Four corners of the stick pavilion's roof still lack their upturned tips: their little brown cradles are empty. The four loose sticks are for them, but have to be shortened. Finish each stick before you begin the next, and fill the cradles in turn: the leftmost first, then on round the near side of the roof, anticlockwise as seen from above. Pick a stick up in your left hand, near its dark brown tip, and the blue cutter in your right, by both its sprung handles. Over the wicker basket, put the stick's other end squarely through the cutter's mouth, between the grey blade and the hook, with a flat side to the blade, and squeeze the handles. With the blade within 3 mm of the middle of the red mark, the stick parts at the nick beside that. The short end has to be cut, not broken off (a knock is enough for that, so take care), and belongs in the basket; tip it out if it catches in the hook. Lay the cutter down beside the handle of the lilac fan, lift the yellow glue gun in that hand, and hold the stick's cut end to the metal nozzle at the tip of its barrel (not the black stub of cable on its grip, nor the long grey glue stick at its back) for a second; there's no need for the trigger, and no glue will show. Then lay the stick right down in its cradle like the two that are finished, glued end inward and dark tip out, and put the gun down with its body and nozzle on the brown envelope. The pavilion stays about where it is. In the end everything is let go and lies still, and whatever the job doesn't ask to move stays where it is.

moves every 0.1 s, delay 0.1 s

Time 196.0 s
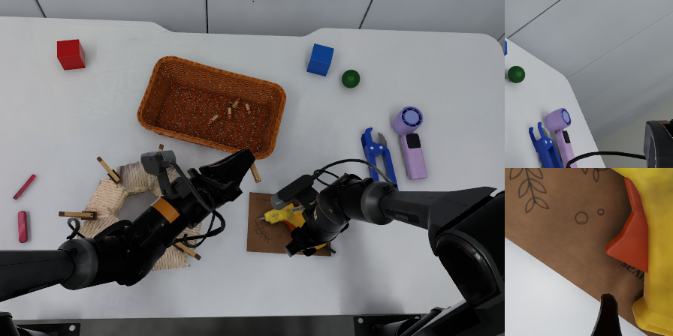C567 R548716299499600499580501559054 L508650318570505571542416465006

R503508501
R503509501
R503509502
R503507501
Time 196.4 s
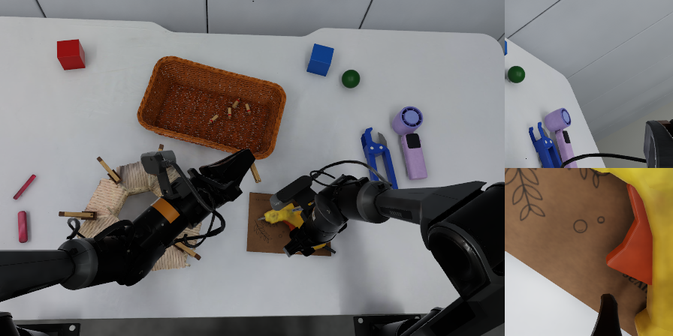C567 R547718299499600499580501559054 L508650318570505571542416465006

R503504501
R503502500
R504502500
R504502500
R503502500
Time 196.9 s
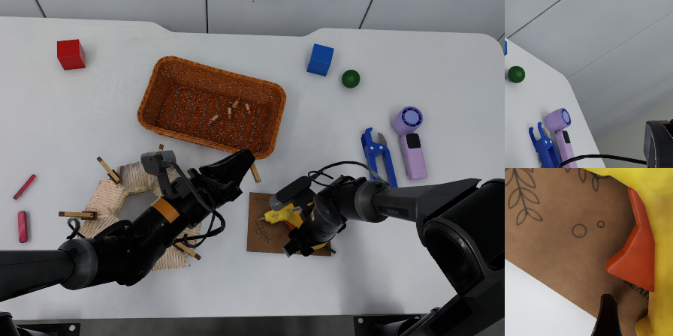C567 R548719299499600499581501559054 L508650318570505571542416465006

R503501500
hold
hold
hold
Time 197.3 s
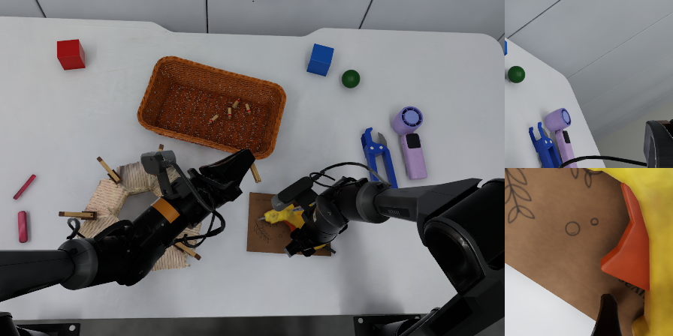C567 R548719299499600499581501559054 L508650318570505571542416465006

hold
hold
R500500500501500500460
R500500500501500500460
R499500501500500500462
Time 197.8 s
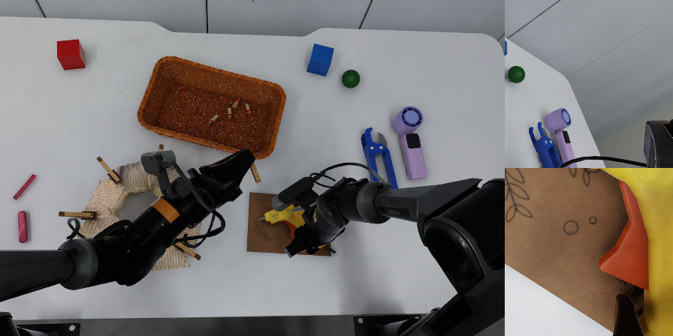C567 R549719299499600500581501559029 L508650318570505571542416465006

R499499501500500500472
R499499501500499500472
R499500500500499500472
R499494500
R499488501
R498476501501503501490
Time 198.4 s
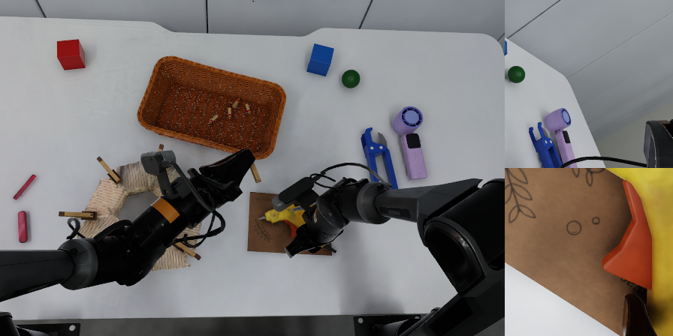C567 R549719299499600500581500559029 L508650318570505571542416465006

R496467501501505503490
R493461502502510506490
R490458502502514508490
R488459501501517510490
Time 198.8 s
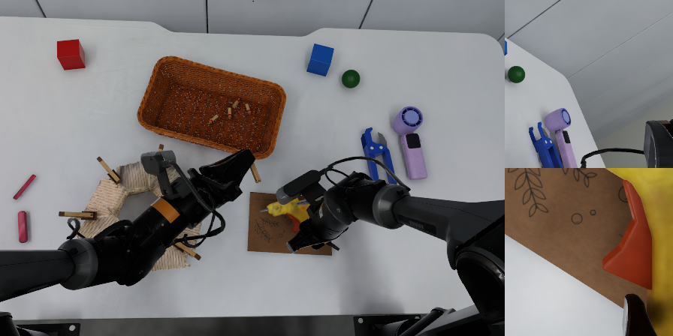C567 R547708299495600502585503552029 L508650318570505571542416465006

R488460501501520511490
R487461501501521512490
R487461502501521513490
R487461502500520514490
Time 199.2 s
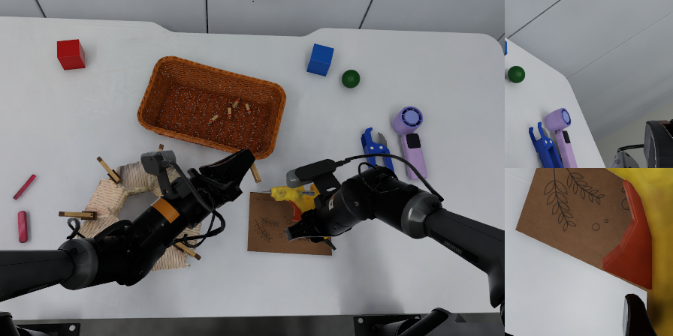C567 R543696299484599506594513533029 L508650318570505571542416465006

R486461502499520515490
R486460502499519516490
R485459502498519516490
R484458503498518516490
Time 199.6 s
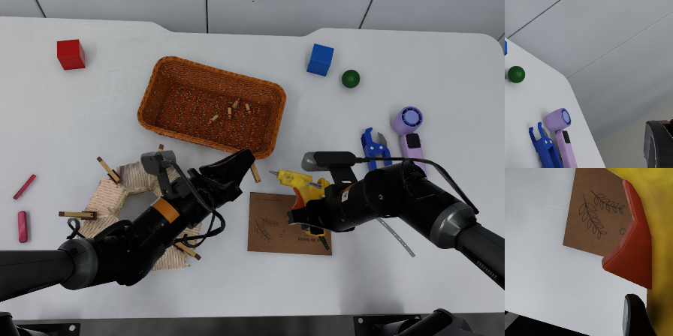C567 R539684298471595508595528511029 L508650318570505571542416465006

R483458504498517516490
R482462505498513513490
R481466507499510511490
R483475507499506508490
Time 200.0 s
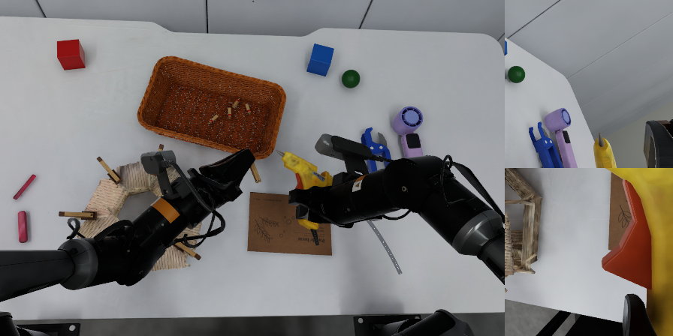C567 R533674300460591511591540494029 L508650318570505571542416465006

R486481506500503505490
R489487503501501503490
R492492501
R495495501
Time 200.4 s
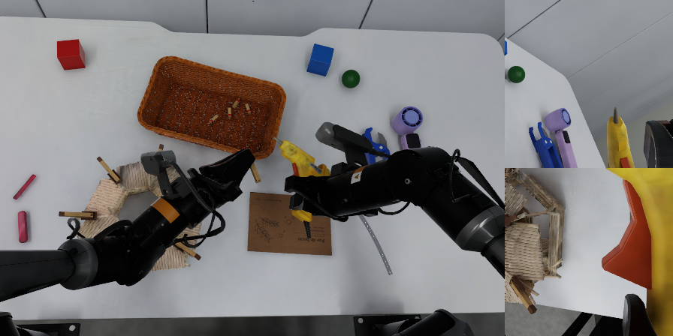C567 R530670301458590512590543491029 L508650318570505571542416465006

R496495502
R496495502
R496495502
R497495501
R497497501
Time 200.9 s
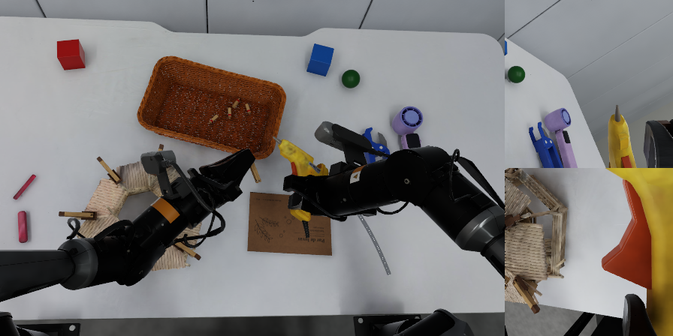C567 R530669301457590512589544491029 L508650318570505571542416465006

R498498500
hold
hold
hold
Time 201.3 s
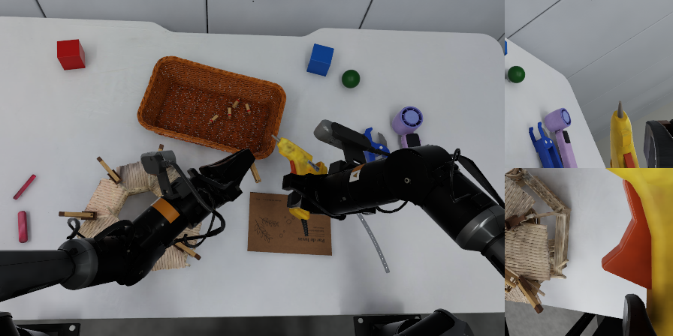C567 R529669301457589513589544491029 L508650318570505571542416465006

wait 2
L500498508
L499495516
L500492529
L501490538
L502491539
L502495526
